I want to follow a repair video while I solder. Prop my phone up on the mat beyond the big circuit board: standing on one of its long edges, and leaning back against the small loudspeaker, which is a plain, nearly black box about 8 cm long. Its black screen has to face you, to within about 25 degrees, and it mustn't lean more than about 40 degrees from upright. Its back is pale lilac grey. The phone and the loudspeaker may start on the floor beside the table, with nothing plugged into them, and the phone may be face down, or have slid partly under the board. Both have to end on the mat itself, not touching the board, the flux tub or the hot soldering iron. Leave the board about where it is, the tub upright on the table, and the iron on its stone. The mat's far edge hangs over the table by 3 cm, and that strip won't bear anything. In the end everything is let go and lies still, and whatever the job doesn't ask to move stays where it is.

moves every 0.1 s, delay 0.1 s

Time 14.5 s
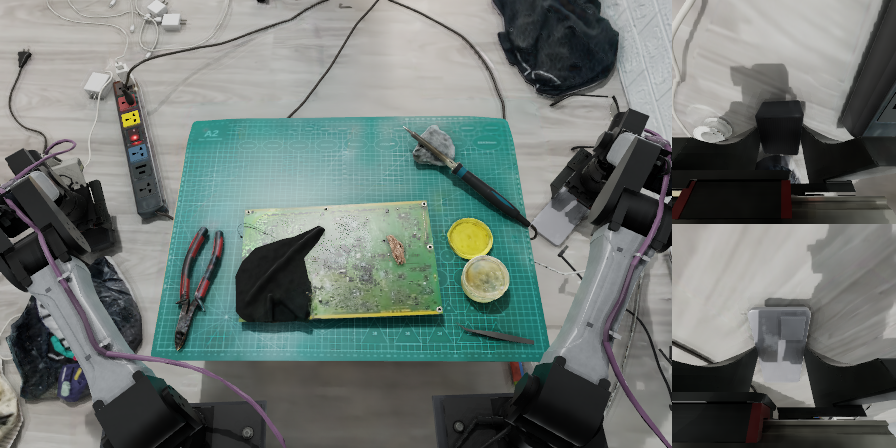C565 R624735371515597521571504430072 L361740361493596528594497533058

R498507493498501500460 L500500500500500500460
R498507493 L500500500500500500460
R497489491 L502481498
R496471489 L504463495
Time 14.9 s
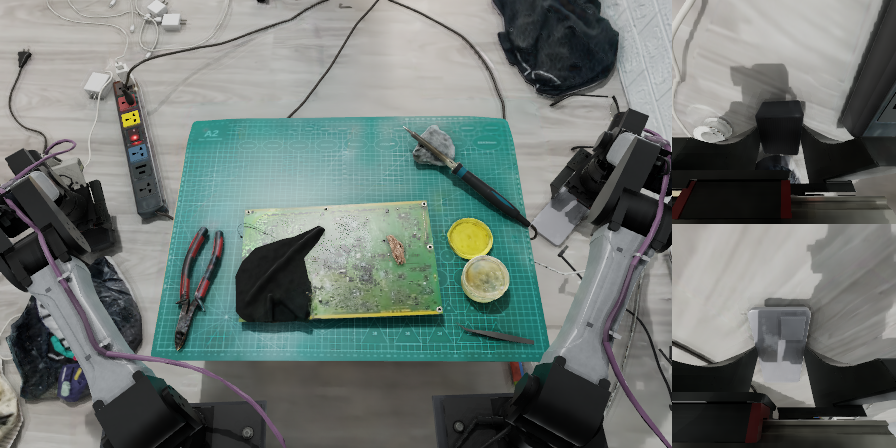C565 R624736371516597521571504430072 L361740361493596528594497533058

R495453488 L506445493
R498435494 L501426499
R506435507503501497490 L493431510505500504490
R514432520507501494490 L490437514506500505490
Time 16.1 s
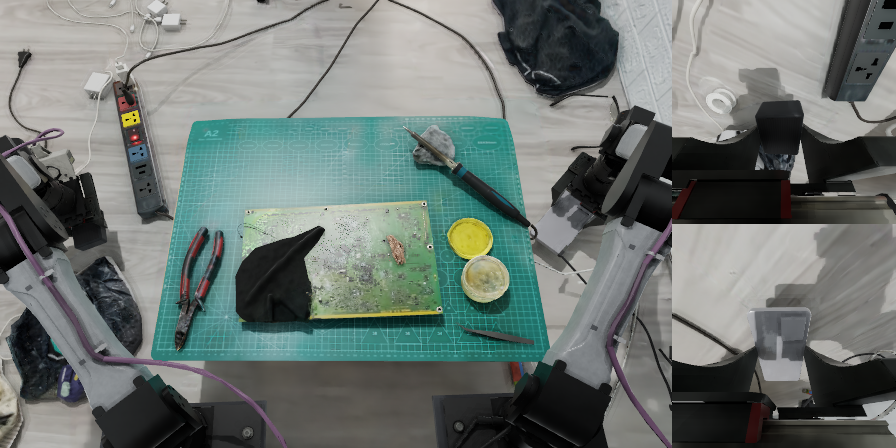C565 R620725363511599513571501429072 L365723355496597525594496534058

R512461518507501495490 L493478509504500503490
R508472512505500496490 L496487506
R504484506502500498490 L499497501
R501495501 L501503499
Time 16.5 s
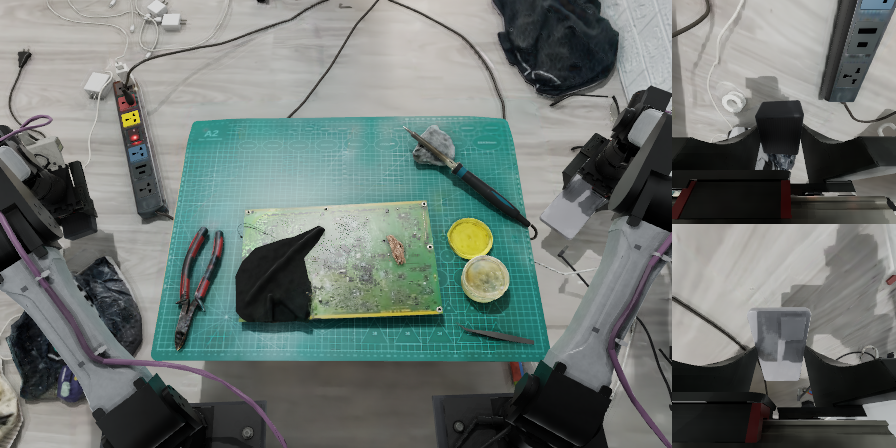C565 R623716368516597519571503429072 L363717358492596529594497533058

L501503498
L501503498
L501503498
L501503499
L501503499
L501503499
L501503499
L500502499
L500502500
L500502500
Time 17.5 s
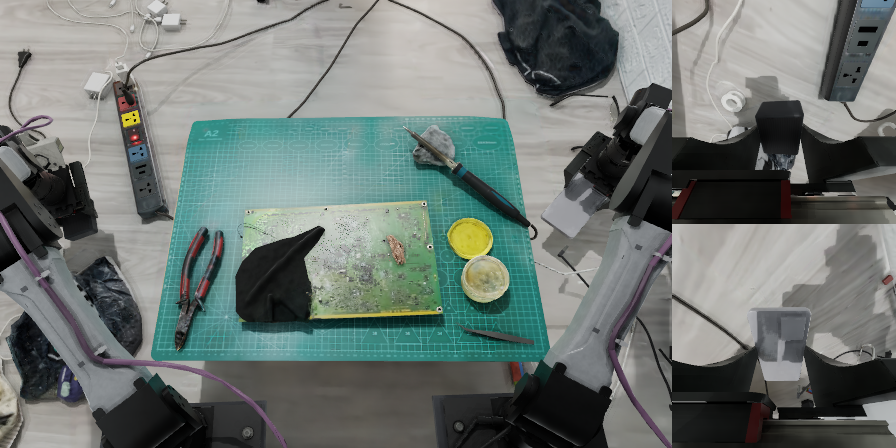C565 R623715367515597518571502429072 L363717358493596528594497533058

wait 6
R500502499
R500502499
R498482497500502501490 L503483499500503500490
R497462495499504502490 L506464498500506500490
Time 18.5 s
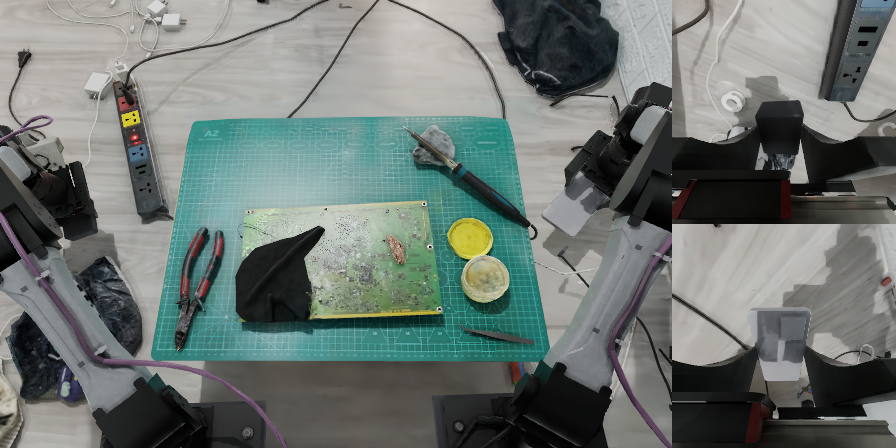C565 R622715367515597518571502429072 L363717358493596528594497533058

R494440492500508502490 L516446496500512500490
R495420495503511501490 L522429500503518501490
R494410493505514501490 L528421503505523502490
R489415485503516502490 L538424503506527501490
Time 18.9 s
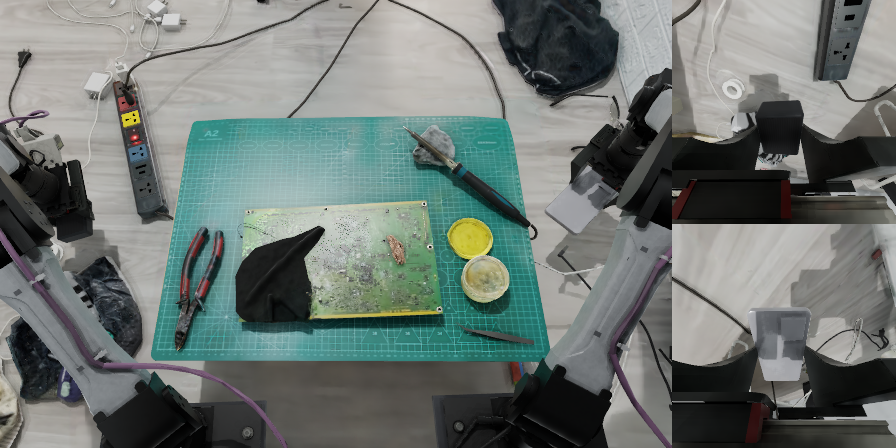C565 R620696363512598513565502424072 L368702353497597525598497522058

R485426477501517504490 L546432500504529500490
R483434473499518506490 L548439496503529499490
R483435472499518506490 L547441494503529499490
R485433475501518506490 L546439494504529499490
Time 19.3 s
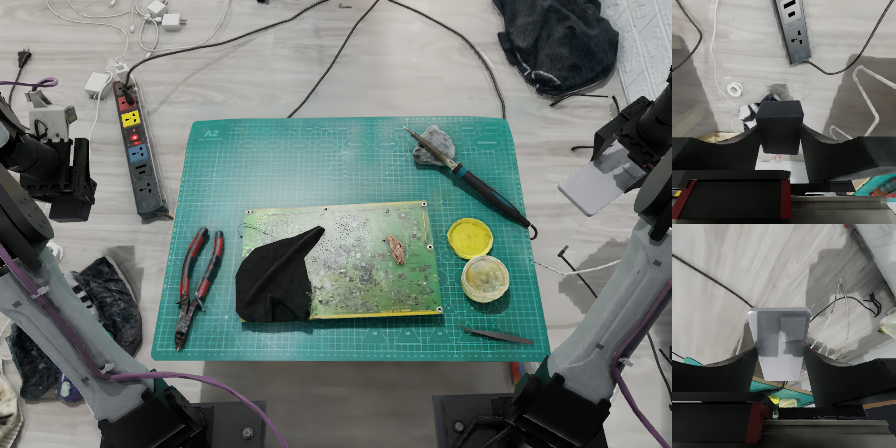C565 R614674354509599506552500415072 L382683352505597525600497494058

R482433480503518505490 L547440495504529499490
R478434485505518504490 L549442497505529499490
R470450490505517503490 L549457500505526499490
R463465494505516503490 L548471501504524498490
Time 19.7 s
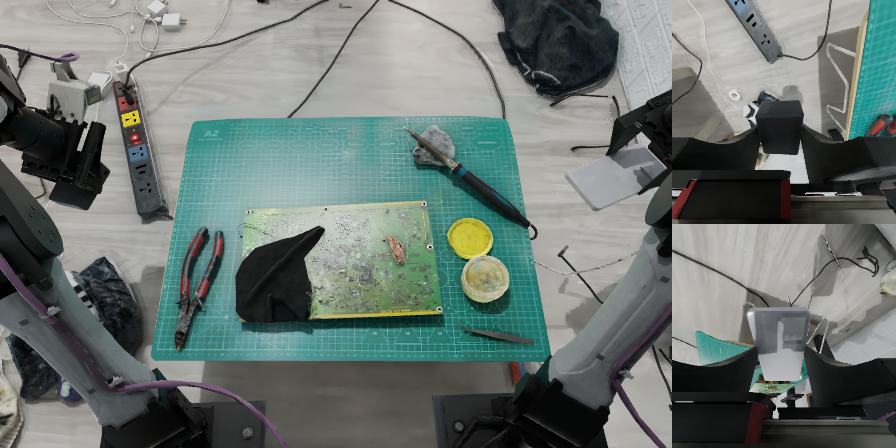C565 R609655346506600502537500407072 L396665351511596524594498467058

R457479492503514505490 L546481500502521498490
R447491489500512507490 L547489499501519497490
R445496488499512508490 L548492501502518498490
R446496487499513507490 L549492502502518498490
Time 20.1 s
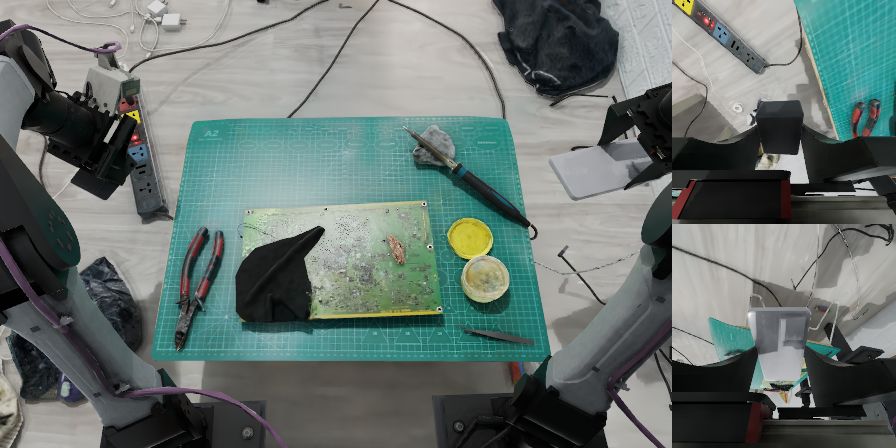C565 R597650344504600502526501404072 L410663353516596521586497448058

R459495490500511506490 L539492502502514497490
R460495491501511505490 L538492502502513497490
R457496489500511506490 L540493501502514497490
R450497488500511506490 L546493500501515498490
